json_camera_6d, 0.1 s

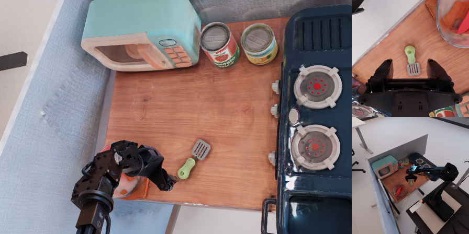R -26 98 709, 46 20 86, -63 -61 48, 55. Camera 740, -37 -29 -88
{"arm": {"position": [-0.026, 0.098, 0.709], "rotation": [-0.625, 0.766, 0.153, -0.631, -0.611, 0.479], "gripper": 0.055}}

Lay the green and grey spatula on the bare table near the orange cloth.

{"arm": {"position": [-0.026, 0.096, 0.705], "rotation": [-0.628, 0.763, 0.157, -0.631, -0.616, 0.471], "gripper": 0.056}}
